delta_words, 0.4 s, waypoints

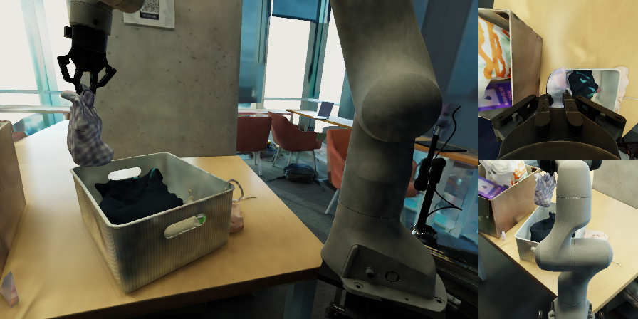R -395 51 666, -14 98 -11, 75 18 64, 13. Camera 415, 1 30 95, 100 -5 0

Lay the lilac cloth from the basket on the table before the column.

R right 3 up 4 away 60 tipnear 2 cw 7 tipleft 3 close 13
